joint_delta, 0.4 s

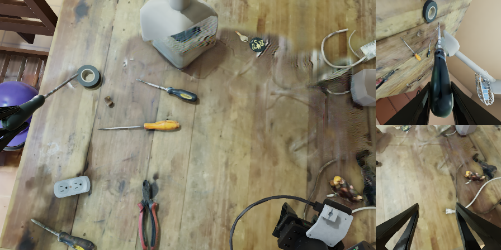R joints -37 87 68 -35 -13 -18, 337 -442 172, 58 -16 -80, -27 -96 0, 68. L joints 8 98 80 -23 46 -95, 464 175 245, 62 -64 -46, 70 17 70, 36. Camera 385 -163 744, 21 -1 -98, 11 -99 4

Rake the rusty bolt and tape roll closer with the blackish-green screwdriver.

R500500500500500500501 L495501496503493502464
